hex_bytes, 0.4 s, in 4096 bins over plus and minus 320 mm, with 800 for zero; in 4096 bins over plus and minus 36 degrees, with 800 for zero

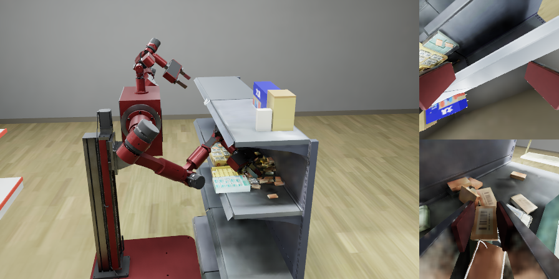R 237 791 1657, 65 50 -58, -67 0 -75, 26. L -143 447 2266, 76 64 12, 17 -37 92, 92. Camera 818, 0 34 94, 100 0 0

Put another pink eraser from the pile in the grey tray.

8267FF7EA803807804D7A800800800800800800014
